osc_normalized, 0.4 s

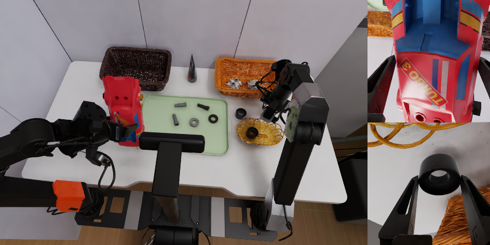R 396 -355 52, 11 -6 -99, 49 87 0, 45. L 198 176 224, 67 -31 -67, 28 95 -17, 90. Camera -109 -34 799, 49 3 -87, 8 -100 1

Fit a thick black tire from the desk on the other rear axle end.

[0.003, 0.042, 0.024, 0.048, 0.006, -0.026, 0.35, 0.000, 0.000, 0.000, 0.000, 0.000, 0.000, -0.07]
